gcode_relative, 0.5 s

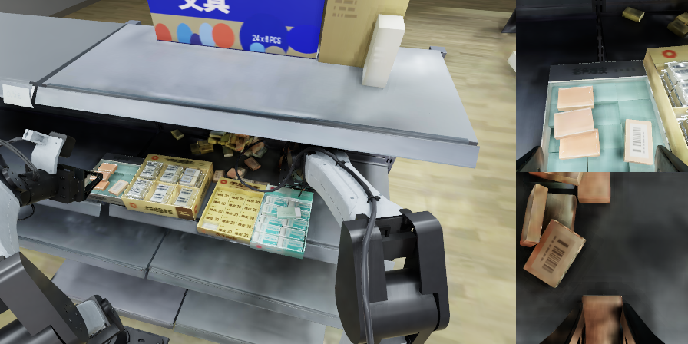R 428 -91 25, 57 5 -82, 6 -100 -2, 25. L 260 385 96, 84 -3 -54, -4 -100 0, 70. Camera -76 -99 557, 68 16 -72, 23 -97 0

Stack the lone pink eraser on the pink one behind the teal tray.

T1 G91 G1 X-1.0 Y-0.2 Z0.3 A-0.2 B-0.2 C0.2 S9.4
T2 G91 G1 X0.0 Y0.0 Z0.0 A0.0 B0.0 C0.0 S70.5
